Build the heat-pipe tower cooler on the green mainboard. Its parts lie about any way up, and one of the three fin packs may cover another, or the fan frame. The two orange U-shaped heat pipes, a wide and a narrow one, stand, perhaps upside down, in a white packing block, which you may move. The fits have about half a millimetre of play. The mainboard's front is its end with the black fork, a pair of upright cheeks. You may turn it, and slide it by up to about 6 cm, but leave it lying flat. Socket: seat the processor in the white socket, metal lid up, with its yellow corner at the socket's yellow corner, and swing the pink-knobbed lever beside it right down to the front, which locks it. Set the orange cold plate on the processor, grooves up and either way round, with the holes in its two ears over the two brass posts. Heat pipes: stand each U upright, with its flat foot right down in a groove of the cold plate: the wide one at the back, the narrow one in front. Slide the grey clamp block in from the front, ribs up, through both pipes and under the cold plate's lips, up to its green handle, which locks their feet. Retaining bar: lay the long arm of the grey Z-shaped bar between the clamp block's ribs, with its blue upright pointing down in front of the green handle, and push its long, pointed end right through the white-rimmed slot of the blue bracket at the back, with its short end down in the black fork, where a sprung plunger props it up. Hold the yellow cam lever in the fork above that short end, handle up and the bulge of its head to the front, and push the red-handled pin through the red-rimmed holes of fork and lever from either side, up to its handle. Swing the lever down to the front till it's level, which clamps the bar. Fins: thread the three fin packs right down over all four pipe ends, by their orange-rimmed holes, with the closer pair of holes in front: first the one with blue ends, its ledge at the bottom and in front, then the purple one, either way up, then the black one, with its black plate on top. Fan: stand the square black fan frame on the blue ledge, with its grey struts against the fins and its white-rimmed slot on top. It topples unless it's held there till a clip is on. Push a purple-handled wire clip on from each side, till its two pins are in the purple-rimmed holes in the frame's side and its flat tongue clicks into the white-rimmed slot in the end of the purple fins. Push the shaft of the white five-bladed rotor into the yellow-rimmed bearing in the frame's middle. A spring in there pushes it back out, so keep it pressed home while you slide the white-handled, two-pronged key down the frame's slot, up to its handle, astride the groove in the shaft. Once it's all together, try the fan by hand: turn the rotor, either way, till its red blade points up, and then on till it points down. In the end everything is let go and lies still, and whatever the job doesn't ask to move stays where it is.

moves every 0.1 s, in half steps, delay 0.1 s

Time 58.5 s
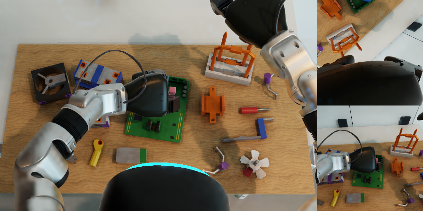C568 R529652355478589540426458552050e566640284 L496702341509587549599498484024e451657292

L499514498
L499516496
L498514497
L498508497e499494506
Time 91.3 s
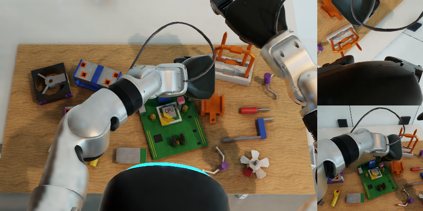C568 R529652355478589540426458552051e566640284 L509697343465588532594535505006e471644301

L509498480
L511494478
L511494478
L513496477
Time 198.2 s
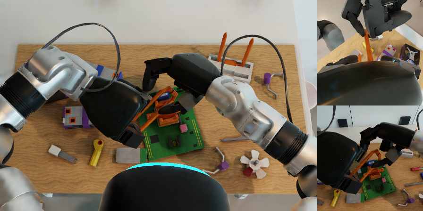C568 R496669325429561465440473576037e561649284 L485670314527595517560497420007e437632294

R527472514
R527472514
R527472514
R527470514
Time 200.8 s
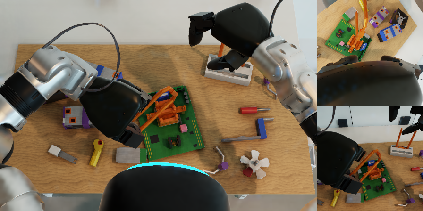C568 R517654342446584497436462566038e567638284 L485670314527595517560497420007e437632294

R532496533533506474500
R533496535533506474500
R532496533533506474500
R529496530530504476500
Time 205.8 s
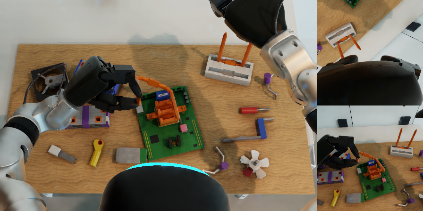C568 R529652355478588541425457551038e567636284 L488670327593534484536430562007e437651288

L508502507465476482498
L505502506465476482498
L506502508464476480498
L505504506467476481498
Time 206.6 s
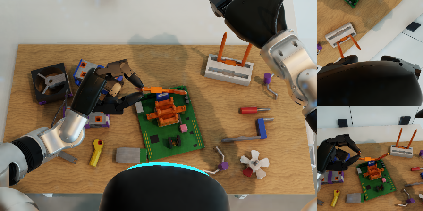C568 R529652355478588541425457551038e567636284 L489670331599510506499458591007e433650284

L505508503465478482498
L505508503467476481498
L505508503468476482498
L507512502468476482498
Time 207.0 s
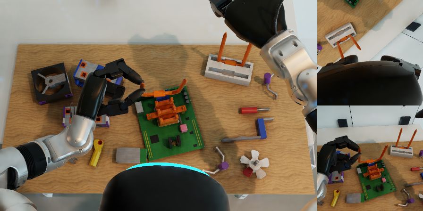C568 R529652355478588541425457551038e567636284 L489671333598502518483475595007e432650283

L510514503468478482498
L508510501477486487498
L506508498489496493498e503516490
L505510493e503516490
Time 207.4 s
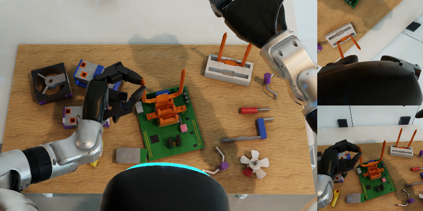C568 R529652355478588541425457551038e567636284 L489674334595499531469495595007e433652283

L506510495
L507506497
L506508495
L507506492
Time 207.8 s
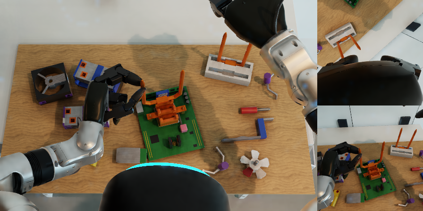C568 R529652355478588541425457551038e567636284 L489676335595499531469495595007e434653282

L507502492
L507500492
L508498491
L508498491
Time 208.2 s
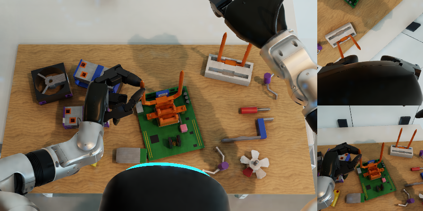C568 R529652355478588541425457551038e567636284 L489677335595499532468495595007e434654282

L508498491
L507498492
L505498496
hold
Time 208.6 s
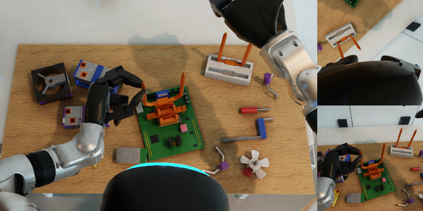C568 R529652355478588541425457551038e567636284 L489677334595498530470494595007e434654282

hold
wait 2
L502504499500498500498
L502506499497496500498
L500508500
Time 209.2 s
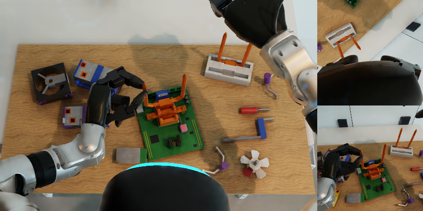C568 R529652355478588541425457551038e567636284 L490677333595497530470495595007e434655282

L498510501496496501498
L500514500
L498514501
L497516502
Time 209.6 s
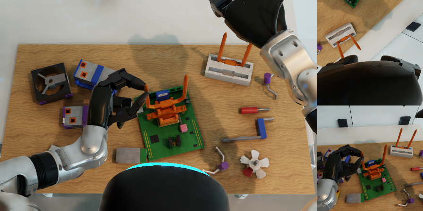C568 R529652355478588541425457551038e567636284 L491678333595497531469496595007e435655282

L497514502
L497514500
L497514500
L497514500
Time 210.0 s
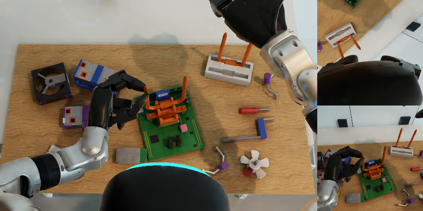C568 R529652355478588541425457551038e567636284 L490680333595497532468496595007e436657281

L497514500
L497512500
L497512500
L499512498
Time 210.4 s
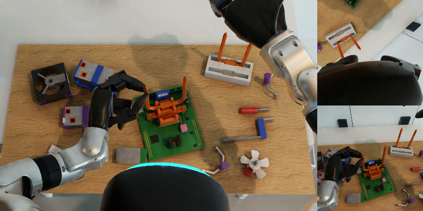C568 R529652355478588541425457551038e567636284 L490680334595496531469495595007e436657281

L499512498
L500500500500500500498
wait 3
L500504497498494501498
L499506496498490501498
L501508494498486504498
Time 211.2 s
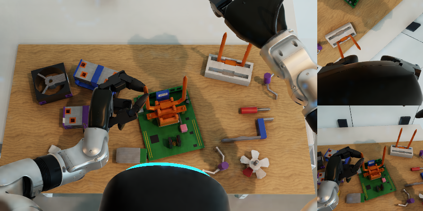C568 R529652355478588541425457551038e567636284 L490680333594496534466496594007e436658281

L501510494498486504498
L500510497498498504498
L498510501497512502498
L497510505497520502498
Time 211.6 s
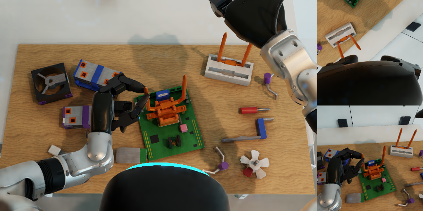C568 R529652355478588541425457551038e567636284 L491680333593496536464494593007e437658281

L495508507497522502498
L498510501497506502498
L499510496495492504498
L501506494497490502498
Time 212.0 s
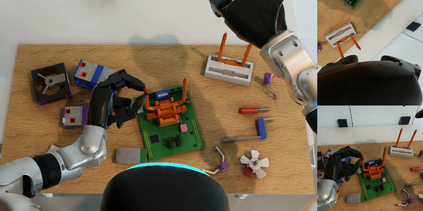C568 R529652355478588541425457551038e567636284 L490680334595496530470495595007e436657281

L502506493497496502498
hold
hold
hold
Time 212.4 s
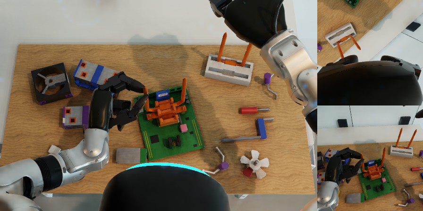C568 R529652355478588541425457551038e567636284 L490681334594498533467496594007e436658281

L500500497500500500525
L500502500500500500525
L500500500500500500517
L500496503502500499512
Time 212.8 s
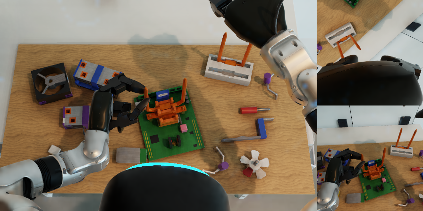C568 R529652355478588541425457551038e567636284 L490682333594499533467496594016e436658281

L493492501502500499509
L484488500502500499507
L478484495502500499506
L475484494502498496505
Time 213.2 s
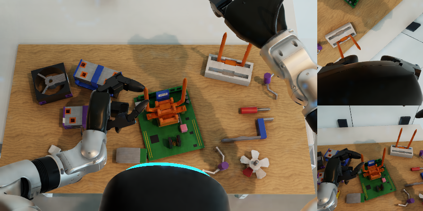C568 R529652355478588541425457551038e567636284 L489682333594500533467496594020e435657280

L478484495502498496505
L488488497
L490488500
L487488500
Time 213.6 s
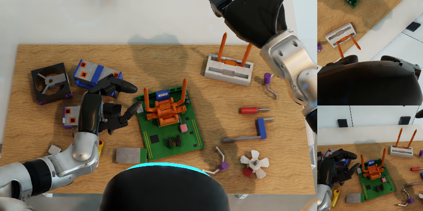C568 R529652355478588541425457551038e567636284 L485681331594499534466496594021e432655279

L484488500
L484488500
L484488500
L487488500
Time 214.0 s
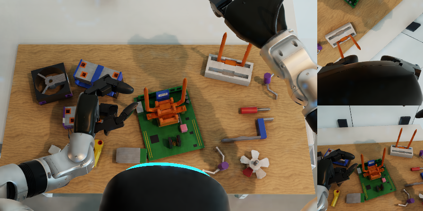C568 R529652355478588541425457551038e567636284 L483680331594499533467496594021e431654278

L491490502
L495492504
L495494504
L495494504
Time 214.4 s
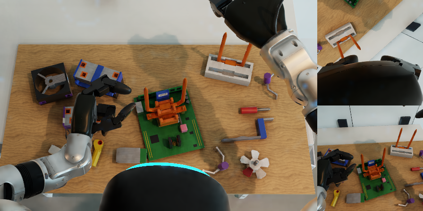C568 R529652355478588541425457551038e567636284 L483679330594499533467496594021e431653278

L497494505
L497494505
L497496502
hold
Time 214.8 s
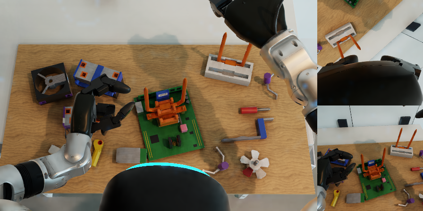C568 R529652355478588541425457551038e567636284 L482679331594498534466496594021e430653278

hold
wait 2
R514522504493506491509
R529544510487510480509
R541560516482514471508
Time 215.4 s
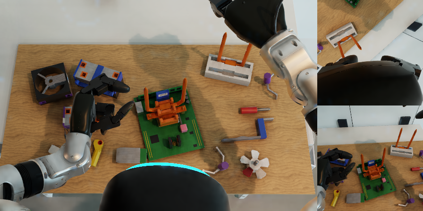C568 R531654356482591539425462555041e566636285 L482679331594498534466496594021e430653278

R544566516481516469507
R545568515481516469506
R544562513483514470505
R534542511487510477505
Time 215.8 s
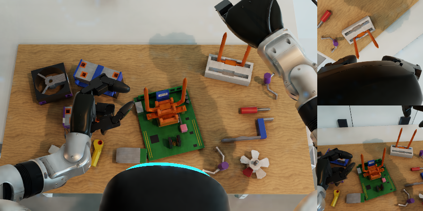C568 R537666359501596529425482564043e563636287 L482679331594498534466496594021e430653278

R527536509491508482505
R523536507490508485505
R523536507490506485505
R521528507492506486500
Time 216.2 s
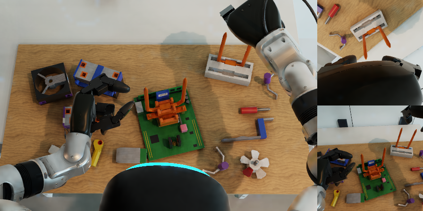C568 R541672360511597523427492568043e560637289 L482679331594498534466496594021e430653278

R519524505494504489500
R515518503497504490500
R510518503498502494500
R508516504
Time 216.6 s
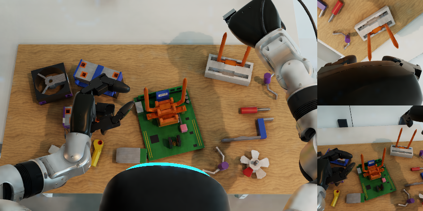C568 R543675361516597520428497570043e558638290 L482679331594498534466496594021e430653278

R508518504
R508518501
R507514499
R503510498
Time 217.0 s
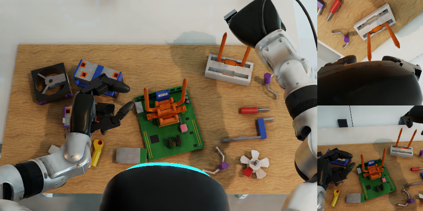C568 R544677362516596521429496570043e557639291 L482679331594498534466496594021e430653278

R502508496
R502508496
R502508496
R503508498
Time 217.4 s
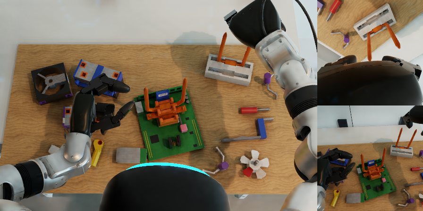C568 R544677362516597521429497570043e557639291 L482679331594498534466496594021e430653278

R503506498
R502504499
hold
hold
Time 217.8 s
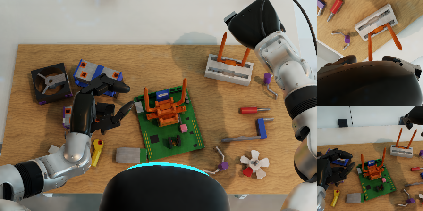C568 R544678361517597520428498570043e557639291 L482679331594498534466496594021e430653278

hold
R501506502
R501512502
R502514503
R502516503
R504516505
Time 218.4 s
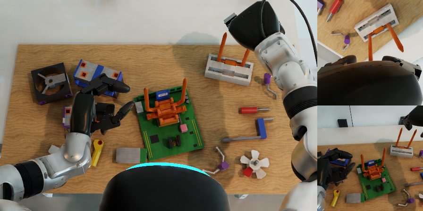C568 R544680362517597520429498570043e555640291 L482679331594498534466496594021e430653278

R504516505
R505514503
R505514503
R504516505
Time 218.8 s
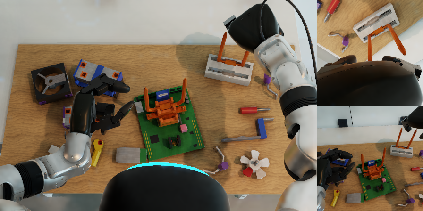C568 R545682362516597520429498570043e553641292 L482679331594498534466496594021e430653278

R505516503
R507508502500500497460
R504500502500500497460
R498498501500498497468
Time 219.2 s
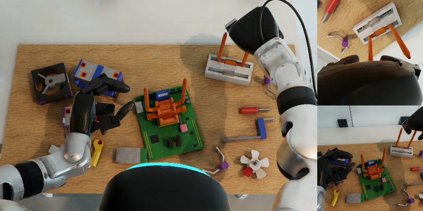C568 R546685363517597520429498570018e551642293 L482679331594498534466496594021e430653278

R498496501502500499485
R497496502
R498496501
hold
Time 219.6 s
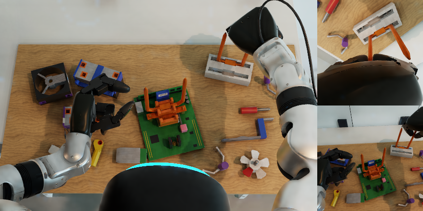C568 R545685363517596520429498570007e551642293 L482679331594498534466496594021e430653278

hold
hold
hold
hold
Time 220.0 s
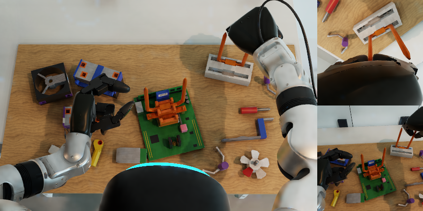C568 R545685363518596520429498570007e551642293 L482679331594498534466496594021e430653278

L492490499
L483480495501502502500
L483476498508506514500
L487476503516508526500
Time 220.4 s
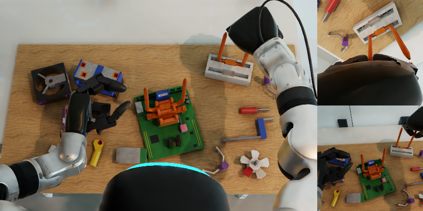C568 R545685363518596520429498570007e552642293 L480677330594500533467494594021e429651277

L495482507522512534509
L498490507522512537509
L498494507521512539508
L493496511521510539507
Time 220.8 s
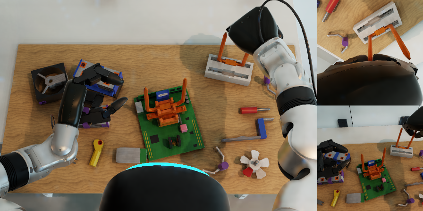C568 R545685363518596520429498570007e552642293 L479672332595516527478474594025e427645278

L495496509521510539506
L496498511523510538505
L494498512523510538505
L494496512523510538505
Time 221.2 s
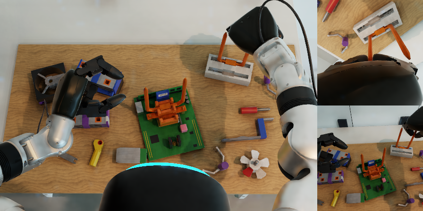C568 R545685363518596520429498570007e552642293 L479671333591533523493458590026e426641279

L493496513522510541500
L494496512522510541500
L496496511523510538500
L496494511523510538500
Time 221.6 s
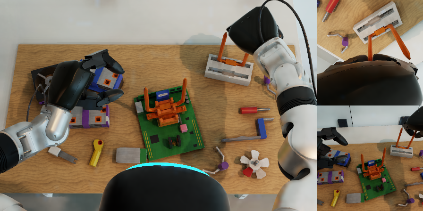C568 R546685363518596520429498570007e552642293 L478669335584549523508446584027e426638281

L494494512523510538500
L494494512523510538500
L493494513523510538500
L493492513524510540500
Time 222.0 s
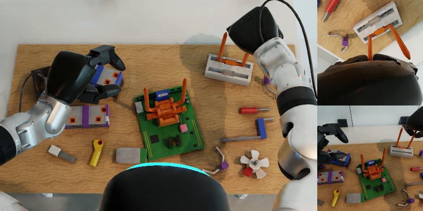C568 R546685363518596520429498570007e552642293 L478668337573563525527439575027e426635281

L494490515524510540500
L492490516523510538500
L492488519523510538500e501494502
L490484523524508537500e502494503
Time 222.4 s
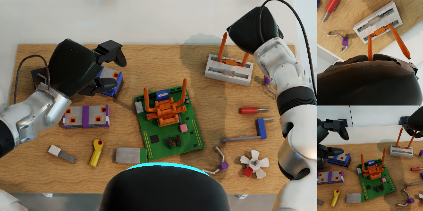C568 R546685363518596520429498570007e552642293 L478666338557576530549439562027e427632283

L487464544526508536500
L485448561525508534500
L483452559516504520500
L487464544506500508500
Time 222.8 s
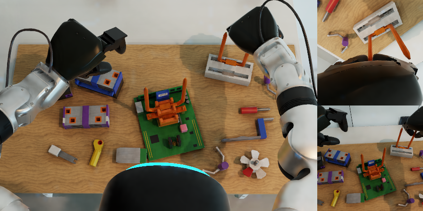C568 R546685363518596520429498570007e552642293 L476661344545582537564442551027e428630284

L491478527
L497482515
L500486510
L502486509
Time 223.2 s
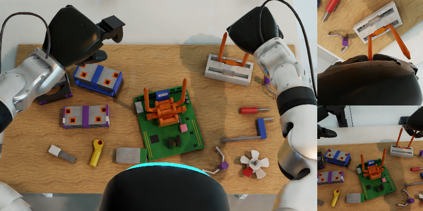C568 R546685363518596520429498570007e552642293 L475659348542583537566444550027e429630286

L502486509
L502486509
L502490506
L500494503
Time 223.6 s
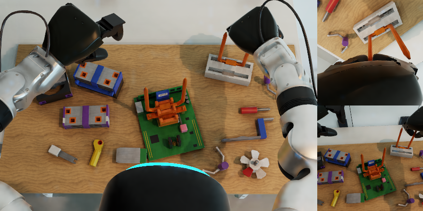C568 R546685363518596520429498570007e552642293 L475658349543582538565443550027e429630286

hold
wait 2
R500494500
R498488501
R498478501
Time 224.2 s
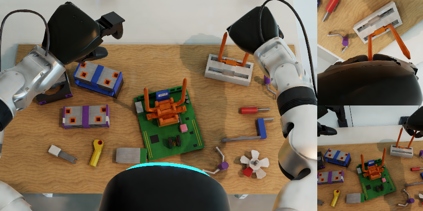C568 R546684363518596520429499570007e553641292 L475658349543582538565443550027e429630286

R500468503
R493442478503494500498
R484422451506488501498
R468432431508482501498
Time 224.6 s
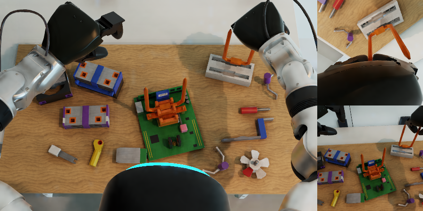C568 R549676359521596521429500570007e559639289 L475658349543582538565443550027e429630286

R444456424508476504498
R450468425509478505498
R464474452508484504498
R461474454508484504498
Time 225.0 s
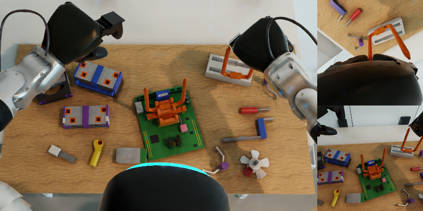C568 R543671346518595526421498561007e571636279 L475658349543582538565443550027e429629286

R462476446507482502498
R461474432507480502498
R467478455507484502498
R456484461507482502498
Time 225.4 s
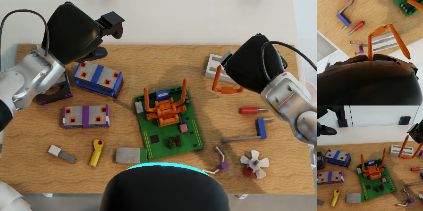C568 R538668336514595529415496553007e574635274 L475658349543582538565443550027e429629286

R445488460504480502498
R436488449503476500498
R457490465503484500498
R451498483500484500498
